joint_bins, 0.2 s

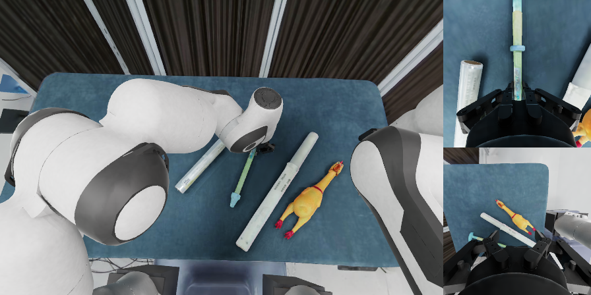R joints -4 -39 -5 -153 -4 114 37, 335 -310 303, 0 -1 -100, -100 -2 0, 85. L joints -13 35 -21 -115 21 146 -76, 492 -91 28, 0 0 -100, -31 -95 0, 16. Camera 148 -12 850, 39 4 -92, 7 -100 -1

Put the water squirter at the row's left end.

128 128 128 128 128 128 128 255 127 129 129 129 128 128 126 0
